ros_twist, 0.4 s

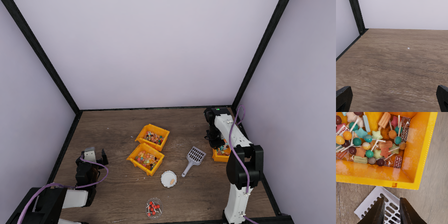R 357 -317 117, -9 -21 -97, -99 -4 10, 15. L 361 330 97, 95 20 -23, 20 -98 -5, 87. Camera -55 -30 873, 66 -5 -75, -5 -100 1

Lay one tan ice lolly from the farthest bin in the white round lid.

right_twist: {linear: {x: 0.060, y: -0.091, z: -0.023}, angular: {x: -0.16, y: -0.14, z: -0.61}}
right_gripper: {position: 0.016}
left_twist: {linear: {x: 0.000, y: 0.000, z: 0.000}, angular: {x: 0.00, y: 0.00, z: 0.00}}
left_gripper: {position: 0.088}
